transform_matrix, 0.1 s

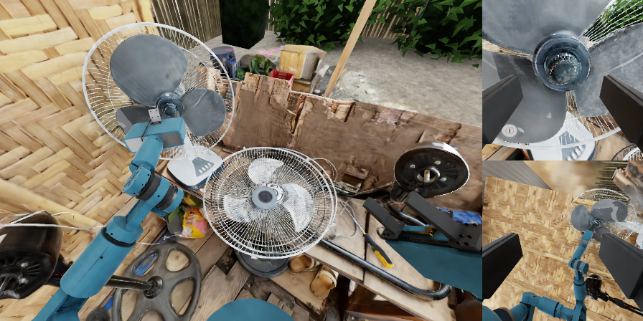R 423 -213 450, 55 75 36, 35 18 -92, 71. L 695 334 424, 94 30 -17, 30 -95 -1, 72. Camera 270 4 727, 64 14 -76, 13 -99 -7
right matrix: 0.756 0.352 0.553 0.423 -0.634 0.180 0.752 -0.213 0.165 -0.919 0.359 0.450; gripper: 0.071
left matrix: 0.160 0.303 0.939 0.695 0.043 -0.953 0.300 0.334 0.986 -0.007 -0.165 0.424; gripper: 0.072

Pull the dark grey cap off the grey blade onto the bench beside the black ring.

right matrix: 0.756 0.351 0.553 0.423 -0.634 0.181 0.752 -0.213 0.164 -0.919 0.359 0.450; gripper: 0.072
left matrix: 0.160 0.304 0.939 0.700 0.044 -0.953 0.301 0.335 0.986 -0.007 -0.166 0.422; gripper: 0.067
